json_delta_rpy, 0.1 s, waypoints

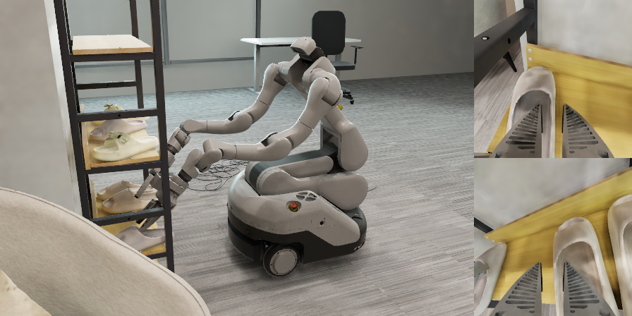R 756 -87 377, 68 40 -62, 8 -88 -48, 41. L 778 186 374, 71 1 -70, 16 -98 14, 39. Base. Head 0 43. Camera 913 1667 1174, -32 -88 -34, -94 34 0

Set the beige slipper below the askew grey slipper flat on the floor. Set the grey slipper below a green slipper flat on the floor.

{"right": {"position": {"x": 7.0, "y": 2.1, "z": -8.4}, "rotation": {"roll": -0.5, "pitch": 0.8, "yaw": -0.6}}, "left": {"position": {"x": 7.1, "y": 0.4, "z": -8.8}, "rotation": {"roll": 0.2, "pitch": -0.1, "yaw": 0.3}, "grip": 0.34}, "base": {"forward": -0.2, "left": -0.1, "turn_left": 0.0}}
